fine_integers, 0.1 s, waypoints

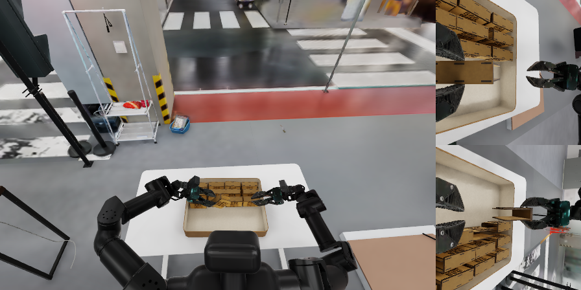R 466 -176 196, 9 91 -39, 100 -7 7, 14. L 471 41 207, 0 -82 -57, -100 1 -1, 34. Camera -98 42 1249, 69 -3 -72, -5 -100 -1
46636,-17559,19606,-15440,-15071,-10885,1369,47148,4087,20708,16320,-16524,8647,3375

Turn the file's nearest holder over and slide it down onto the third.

46919,-19473,18218,-18716,-18418,-8210,1404,48441,3718,19739,18978,-19731,5058,2131
